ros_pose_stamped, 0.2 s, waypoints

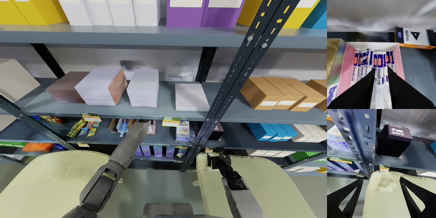R 413 -296 115, 79 -8 -61, 2 -99 16, 89. L 745 186 75, 66 -3 -75, -4 -100 0, 30. Base. Camera 157 60 842, 69 -1 -73, 0 -100 1
right_pose: {position: {x: 0.4126, y: -0.2962, z: 0.1145}, orientation: {x: 0.896, y: 0.045, z: 0.437, w: 0.065}}
right_gripper: {position: 0.0894}
left_pose: {position: {x: 0.7450, y: 0.1857, z: 0.0752}, orientation: {x: 0.934, y: -0.016, z: 0.356, w: 0.007}}
left_gripper: {position: 0.0301}
base: {forward: 0.0000, left: 0.0000, turn_left: 0.000}

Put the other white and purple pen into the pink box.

right_pose: {position: {x: 0.4126, y: -0.2962, z: 0.1144}, orientation: {x: 0.896, y: 0.045, z: 0.437, w: 0.065}}
right_gripper: {position: 0.0900}
left_pose: {position: {x: 0.7245, y: 0.1884, z: 0.1014}, orientation: {x: 0.933, y: -0.015, z: 0.360, w: 0.007}}
left_gripper: {position: 0.0298}
